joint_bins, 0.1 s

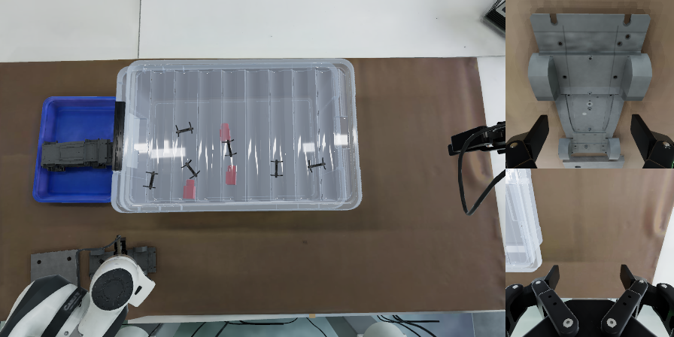R joints 4 -1 -4 -90 -1 88 1, 544 -405 355, -4 -1 -100, 1 -100 1, 87. L joints -7 -26 -14 -169 22 135 53, 287 402 15, -3 39 -92, -100 -6 1, 87. Camera 444 8 858, 14 0 -99, -1 -100 0

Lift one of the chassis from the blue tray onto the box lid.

128 128 128 128 128 128 128 254 127 118 135 132 124 117 139 255
